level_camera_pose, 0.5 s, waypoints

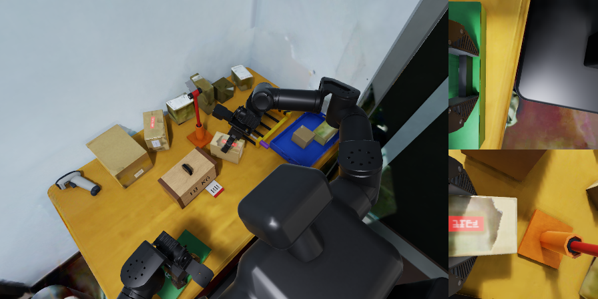R 12 927 663, -31 94 13, 39 0 92, 78. L -123 954 130, 6 100 -4, -59 1 -81, 56. Camera 1002, 0 83 56, 100 0 0
R503732416469594513539500592078 L469738283506600496441501419056

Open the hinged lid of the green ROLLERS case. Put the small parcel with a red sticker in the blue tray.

R510718418470594517550500586038 L465726286506600496441501419049
